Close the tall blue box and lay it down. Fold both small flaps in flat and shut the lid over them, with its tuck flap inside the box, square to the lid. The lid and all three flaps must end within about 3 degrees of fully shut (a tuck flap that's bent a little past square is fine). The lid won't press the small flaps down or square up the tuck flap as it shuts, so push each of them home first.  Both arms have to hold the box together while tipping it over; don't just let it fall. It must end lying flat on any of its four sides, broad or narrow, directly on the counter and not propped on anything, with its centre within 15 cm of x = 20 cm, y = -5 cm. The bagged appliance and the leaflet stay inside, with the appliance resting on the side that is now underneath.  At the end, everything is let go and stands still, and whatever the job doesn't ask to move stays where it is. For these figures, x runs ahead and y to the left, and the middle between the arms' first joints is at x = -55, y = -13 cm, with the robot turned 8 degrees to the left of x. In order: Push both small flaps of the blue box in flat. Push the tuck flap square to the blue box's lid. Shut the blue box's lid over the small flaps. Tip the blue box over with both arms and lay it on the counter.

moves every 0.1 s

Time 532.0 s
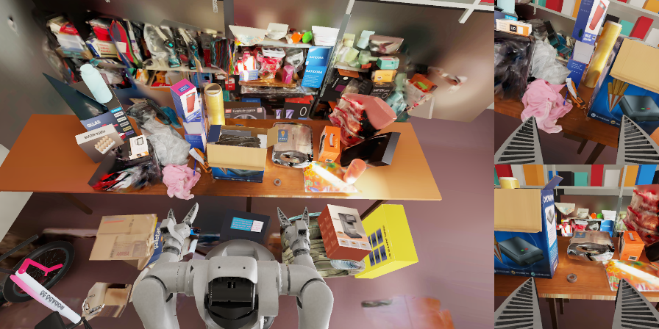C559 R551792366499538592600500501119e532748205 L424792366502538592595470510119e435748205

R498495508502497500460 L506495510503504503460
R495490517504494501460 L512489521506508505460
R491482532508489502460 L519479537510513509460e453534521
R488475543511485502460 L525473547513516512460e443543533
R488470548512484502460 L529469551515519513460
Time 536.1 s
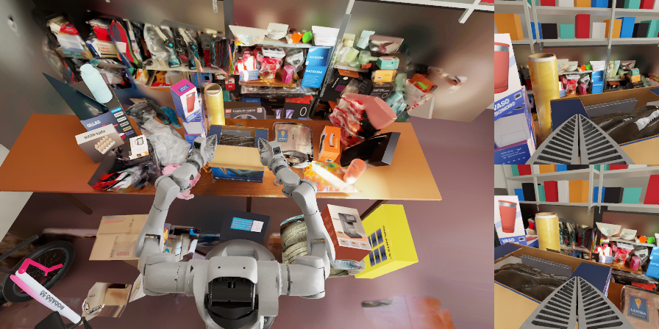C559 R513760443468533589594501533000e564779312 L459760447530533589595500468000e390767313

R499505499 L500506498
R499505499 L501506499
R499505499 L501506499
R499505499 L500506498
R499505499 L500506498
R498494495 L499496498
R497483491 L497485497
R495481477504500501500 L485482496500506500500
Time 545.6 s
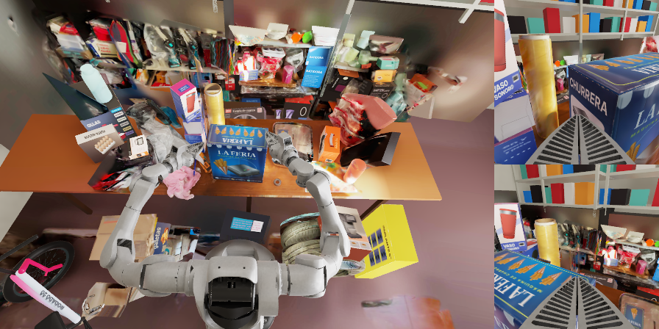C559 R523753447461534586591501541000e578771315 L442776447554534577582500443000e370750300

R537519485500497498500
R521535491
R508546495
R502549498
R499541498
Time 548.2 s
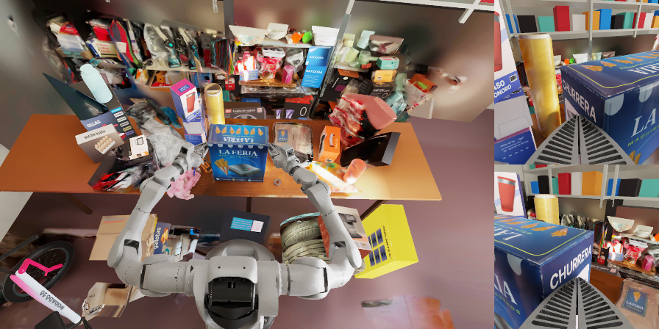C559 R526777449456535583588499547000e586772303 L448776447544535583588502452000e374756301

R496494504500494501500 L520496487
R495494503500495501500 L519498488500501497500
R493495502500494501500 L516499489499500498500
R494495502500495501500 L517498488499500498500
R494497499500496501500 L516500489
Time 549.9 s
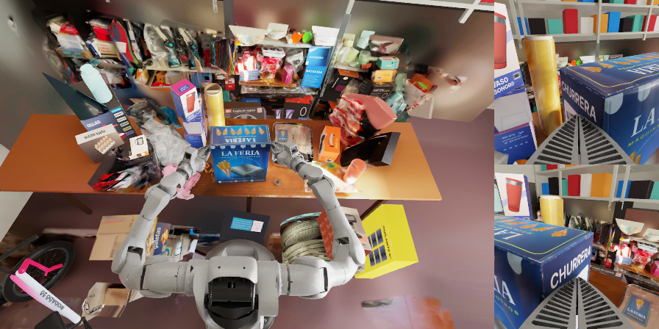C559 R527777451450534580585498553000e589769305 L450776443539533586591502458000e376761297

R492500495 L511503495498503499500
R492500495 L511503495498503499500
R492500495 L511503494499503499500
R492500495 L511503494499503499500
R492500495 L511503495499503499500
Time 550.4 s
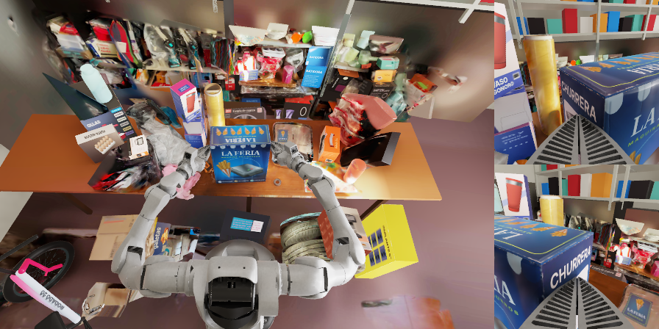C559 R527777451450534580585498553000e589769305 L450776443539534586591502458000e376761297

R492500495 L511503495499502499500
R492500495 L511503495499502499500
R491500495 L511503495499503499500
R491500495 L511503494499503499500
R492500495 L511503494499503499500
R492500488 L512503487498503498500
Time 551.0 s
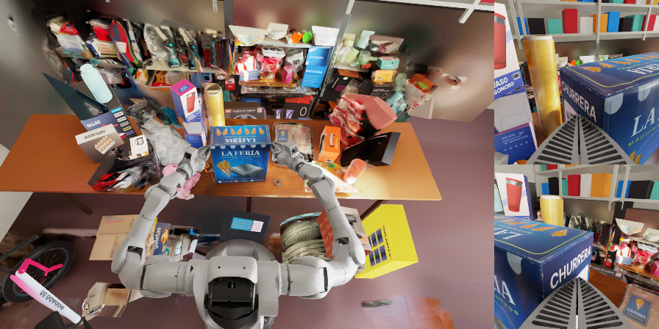C559 R527777451450534580585498553000e589769304 L450776442539534586591502458000e376761296

R492500481 L513503480498503498500
R492500472499498502500 L514502471
R492499466499498502500 L514500466
R492499461 L515500461
R491499458499498501500 L515500459
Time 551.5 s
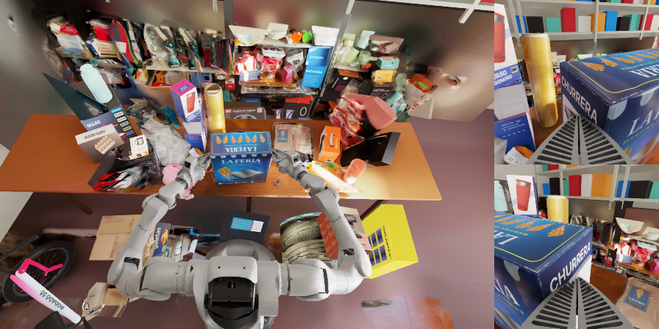C559 R529777438451534580585498553000e593770293 L451777429540534585590501457000e374762286

R490501456499497501500 L516502458
R489503455499497502500 L516504457
R488503459499497502500e501504467 L515504461
R488505459499497502500 L516506461
R488506457499497502500 L516508459e505501462
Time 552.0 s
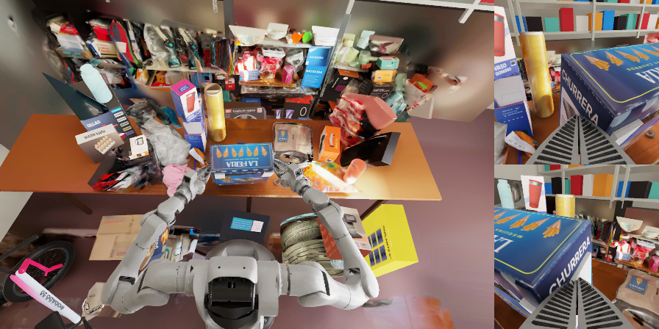C559 R530778421451534580585497553000e595770276 L453778412539534585591502458000e374762270

R488507455499497502500 L515508457500503498500e505499458
R487505468499497502500 L515506469499503498500
R487506468499496503500 L515507470499502498500
R489507462499496503500 L515509464499503498500
R489509457498497503500 L515511459499503497500
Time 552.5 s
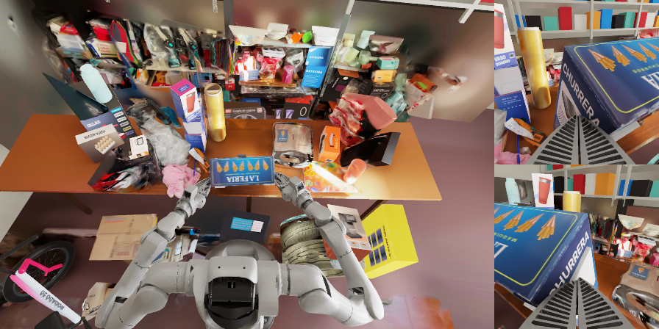C559 R531782405451535580585498553000e594769259 L454783397539535585591502458000e375759253

R488505470499497502500 L513506472499503498500
R488506472500497502500 L513508473499503498500
R483508458500496503500e488493455 L510512469
R486513455499497503500 L512516463
R488515459499497503500 L515518462499502497500
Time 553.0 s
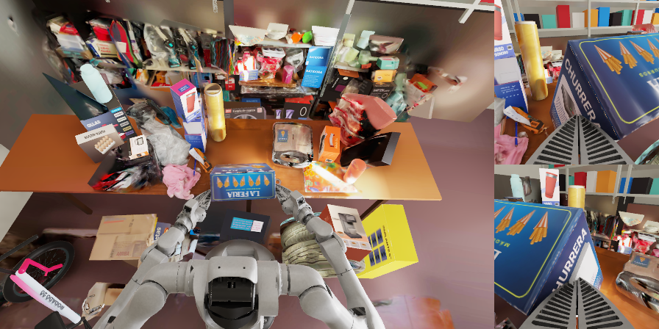C559 R532789392451535580585497553000e589765241 L455790383539535585591503458000e376751238

R489516461499497503500 L514519463499503497500
R490516462499497503500 L513519465499503497500
R490517464500497503500 L513520467500502497500
R490518467500497503500 L513521468500502497500
R490518468499498503500 L512521470499503497500
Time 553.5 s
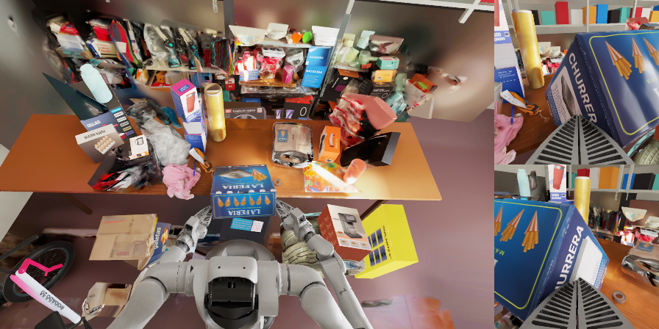C559 R533800376451536579585498553000e583758224 L455803368539535585591502458000e379743227

R490519470500498503500 L512522472500503497500
R491520472500498503500 L512523474500502497500
R492519474500498503500 L511522475500502498500
R492520476501497502500 L510522478501503498500
R492522478501497502500 L509525479501503498500
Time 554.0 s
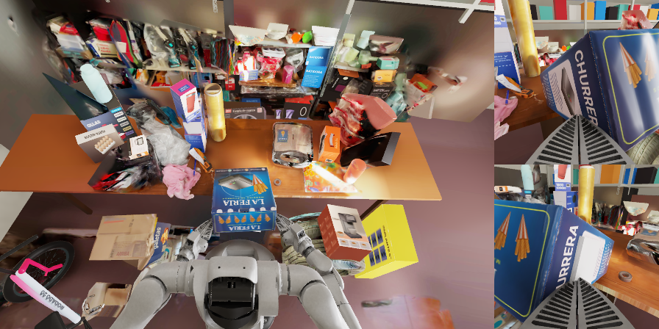C559 R533814364450536579584499554000e577754216 L456817357540535585590501457000e381742224

R492519481501498502500 L510522483
R493520485 L510523486e511512497
R493523486501498502500 L510526487e513516498
R492514491501498502500 L510516492
R492507500502498502500e491511504 L509509501
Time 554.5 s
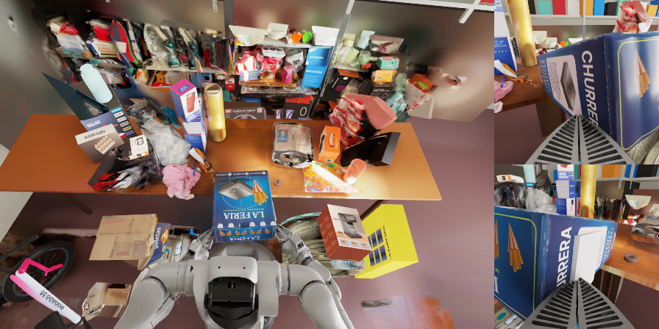C559 R533828357450537578584500554000e573755215 L456831351540536584590500457000e385747223

R492508506502498502500e492515507 L509510507
R492504513 L509506513
R492497518502498501500 L509499517
R492496519 L509498518
R493498519 L509499518
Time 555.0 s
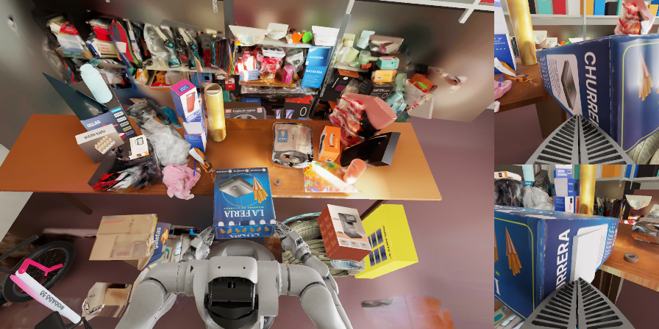C559 R533831363449536578584499554000e572761220 L456835357540535585590501457000e386753227

R492498519 L509499518
R492498519 L509498518
R492498519 L510498518
R492497519 L510497518
R492497519 L510497519
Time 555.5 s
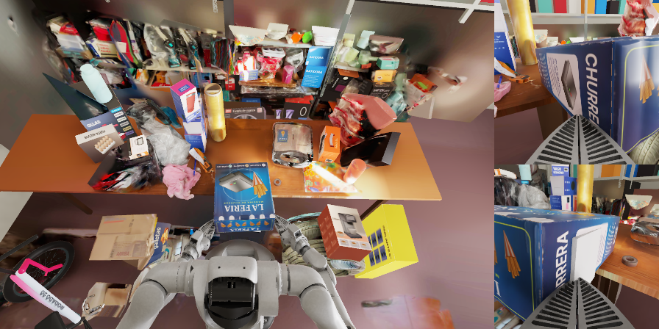C559 R533833372449536578584499554000e573767227 L456837366540535585590501457000e387759232

R492497519 L510497519
R493496519 L510496519
R493496520 L510496518
R492496519 L510496518
R492496519 L510496519
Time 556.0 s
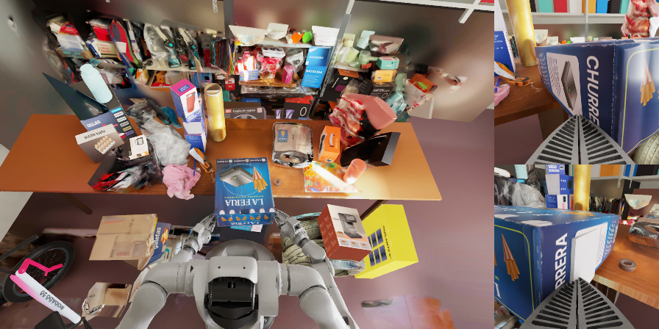C559 R534835381450536579584499554000e574772234 L456838375540535585590501457000e387764238

R492496519 L510496519
R492495520 L510496519
R492495519 L510495519
R491495519 L511495519e507512511
R491495519 L511495519e507512511
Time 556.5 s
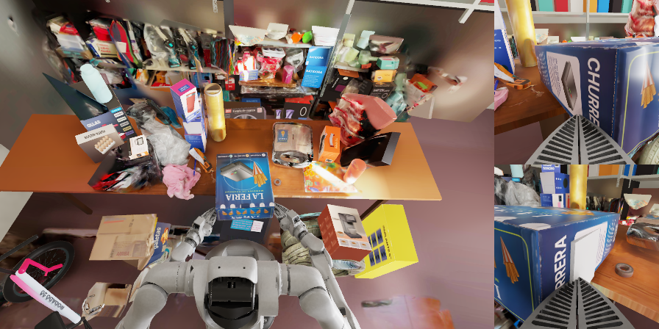C559 R534836390450536579584499554000e574777242 L457839384540536584590501457000e388769244

R491494519 L510494519
R491494519 L510494520
R491495519 L511494519
R491494520 L510494519
R492494520 L511494519
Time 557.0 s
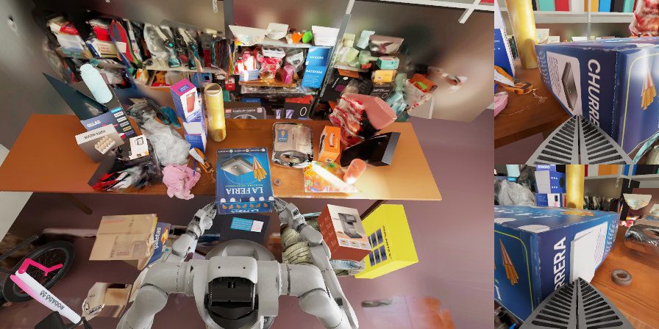C559 R534836399450536579584499554000e573780250 L457840393540536585590501457000e390773250

R492494519 L511494519
R491493519 L511493519
R490493519 L511493519
R490493519 L512493519
R490493512 L512493512
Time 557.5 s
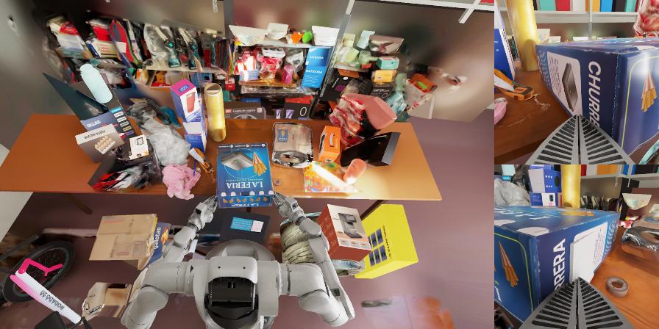C559 R534836408450536579584499554000e573783258 L457840402540535585590501457000e391776257

R490493510 L512493509
R490495509 L512495509
R490494510 L512494509
R490494508 L512493508
R490494504 L512494504
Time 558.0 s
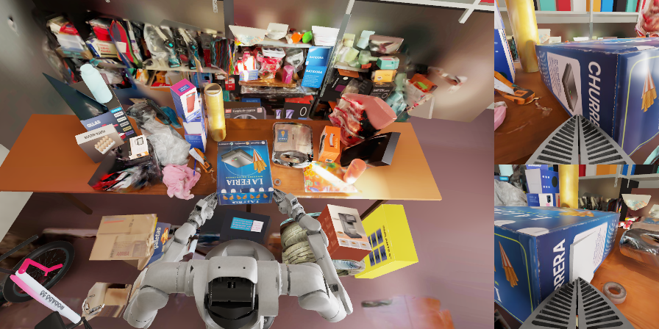C559 R534836412450536579584499554000e572784262 L457840407540535585590502457000e391777260

R490494503 L512494503
R489494504 L512494504
R489494506e493504506 L512494505
R489494506 L513494505
R491493504 L514493504501502498500
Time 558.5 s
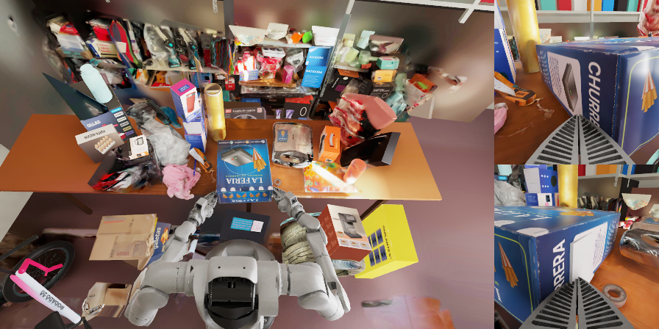C559 R534836415450536579584499554000e571785264 L456840409539536585590502457000e392778262

R492493502 L514493501501502498500
R492494500 L513493500501502498500
R492493500 L512493499501503498500
R492493500 L511493499501503498500
R492493500 L511493500501503498500
R492493500 L511492500501502498500
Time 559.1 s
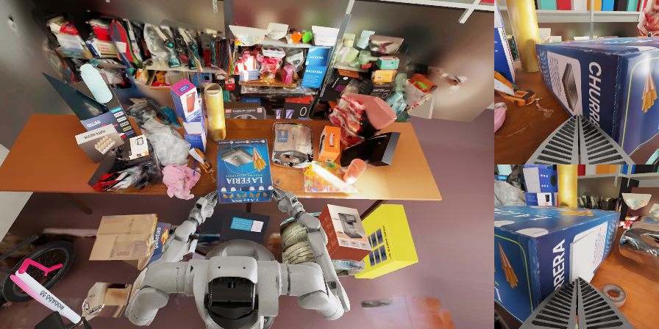C559 R534837415450536579584499554000e571785265 L456840409540536585590501457000e392778263

R492492500 L511492500501502498500
R492492501 L511492500501502498500
R492492501 L511492500501502498500
R492492500 L511492500501502498500
R492492500 L511492500501502498500
R492492501 L511492500501502498500
R494498501 L509497500501502498500
R495503501 L508503500501502498500
R497505501 L506505500
R498504503 L504504501
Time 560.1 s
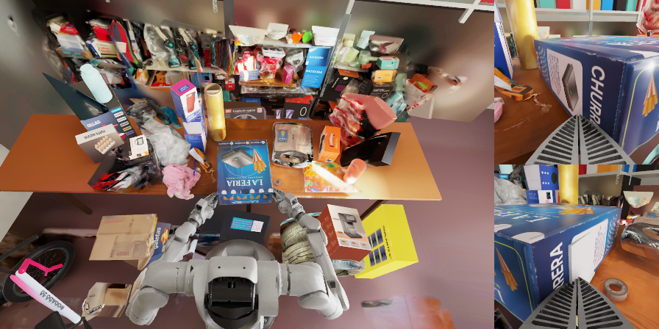C559 R534840414448536578583500555000e570785266 L457844408541536584590500456000e392778263

R502502503 L499503501
R507501503 L494503501
R520496501 L482497496
R531487500 L471489494
R528482497 L477485490
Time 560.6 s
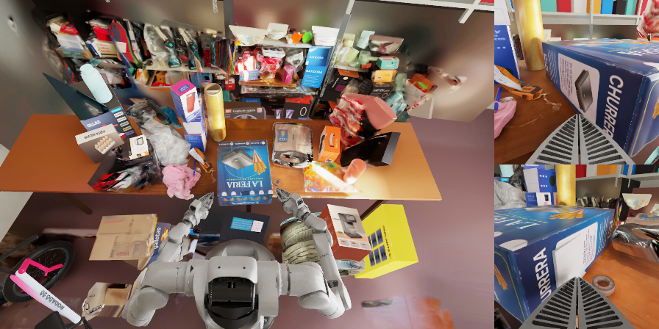C559 R541838414447534578583500556000e573785266 L449841407542534585590500456000e389776261

R519482493 L485484489
R510489495 L493492492
R504498498 L498501495
R502499500 L500502498
R503499501
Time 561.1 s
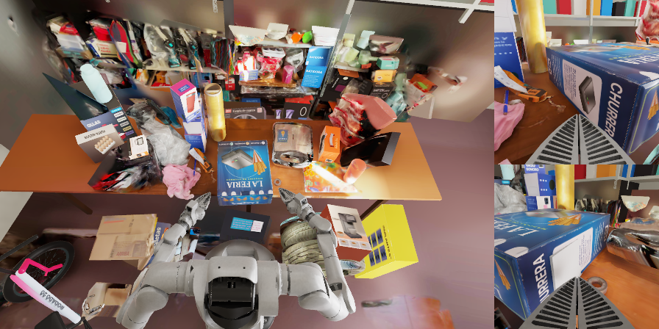C559 R544835412447534578583500556000e575783264 L447838405542534584590500456000e387773258

R503499501
R503498502 L499502500
R502499501
R501499501
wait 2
R504488498500501500540 L497489497500500500540
R507476495500501500540 L495477494500500500540
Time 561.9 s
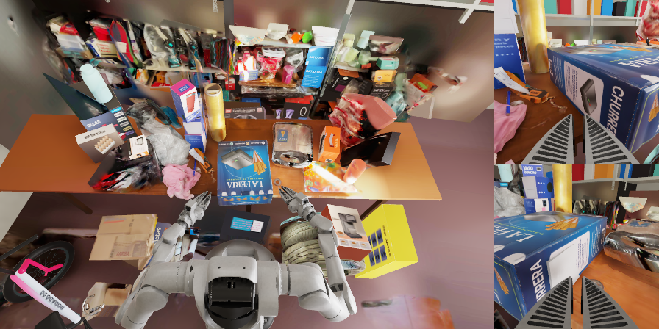C559 R546831412448534578583500555024e577782263 L445835404542534584590500456025e386771256

R508465488500500500540 L493463487500500500540
R511458485500499500540 L491455484500500500540
R510457483499499499540 L492455482499501500540
R508459483499499499537 L493457482499501501536
R505471486499499500522 L496468485499501501521
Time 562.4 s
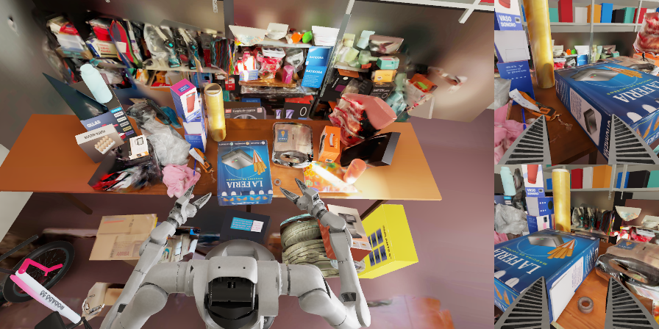C559 R553808407448533579584500555095e584776255 L440812398542534584590500456095e379762247

R503482489499499500509 L499480489499501500508
R501493494 L500492494e502497492
R498500497 L501498497e504501495
R498502498 L500500499
R498502498
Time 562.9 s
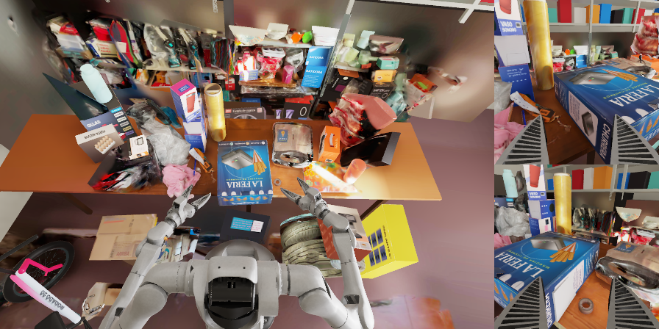C559 R553804405448534578583500555099e586774253 L439808396542534584589499455099e379760244

R499502499
R499501499
hold
hold
hold
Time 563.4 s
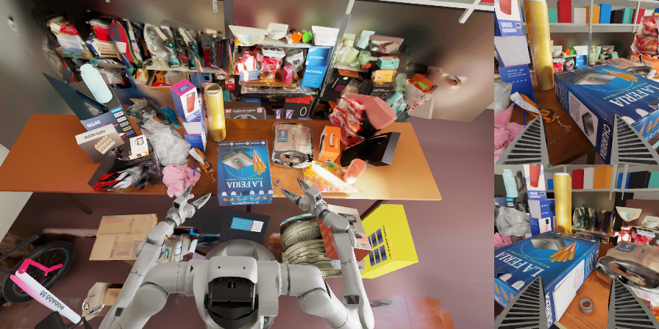C559 R553805405448534578583500555099e586774253 L439808396542534584589500455099e379760244

hold
hold
hold
hold
hold
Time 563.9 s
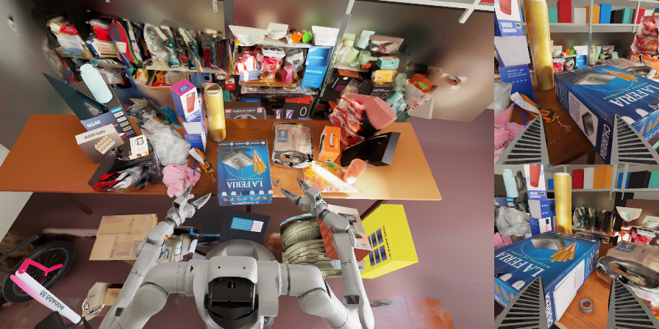C559 R553805405448534578583500555099e586774253 L439808396542534584589500455099e379760244

done
